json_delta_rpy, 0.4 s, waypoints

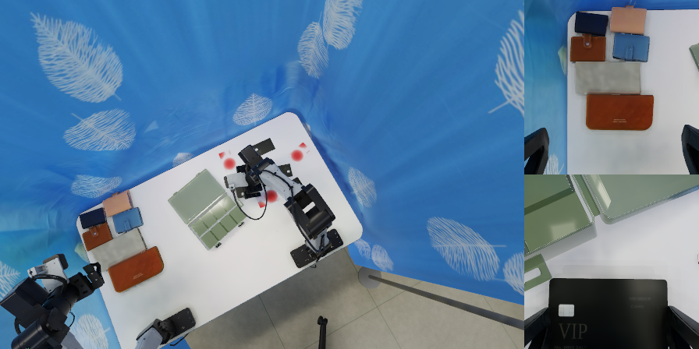R 344 -167 35, 10 46 -88, 98 -19 1, 84. L 268 356 322, 48 0 -88, 1 -100 0, 98. Camera 106 -144 1192, 20 -9 -97, -46 -89 -1

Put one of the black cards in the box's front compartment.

{"right": {"position": {"x": -5.7, "y": 6.9, "z": 62.0}, "rotation": {"roll": -1.0, "pitch": 1.0, "yaw": -3.4}, "grip": 0.82}, "left": {"position": {"x": 0.0, "y": 0.0, "z": 0.1}}}
